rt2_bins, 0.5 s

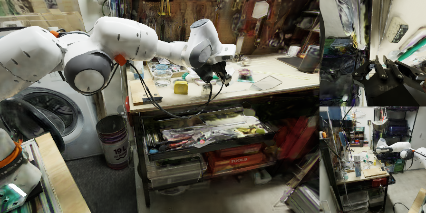R 898 -259 66, 54 -19 -82, 45 89 9, 24. Camera 164 -584 413, 55 62 -55, 74 -67 -2

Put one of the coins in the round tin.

0 85 148 135 134 147 125 188
